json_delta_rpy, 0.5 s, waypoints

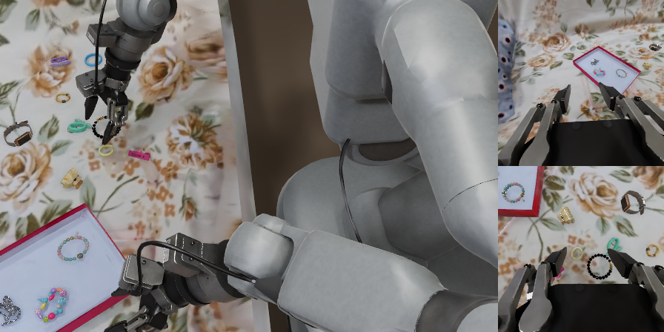R 476 -180 56, 43 24 -87, 49 -87 0, 78. L 408 299 219, 71 -11 -70, -15 -99 0, 52. Camera 251 707 1146, -6 -57 -82, -99 10 0

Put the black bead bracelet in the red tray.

{"right": {"position": {"x": -12.9, "y": -48.1, "z": -5.3}, "rotation": {"roll": 0.2, "pitch": 0.6, "yaw": -2.7}}, "left": {"grip": 0.53}}
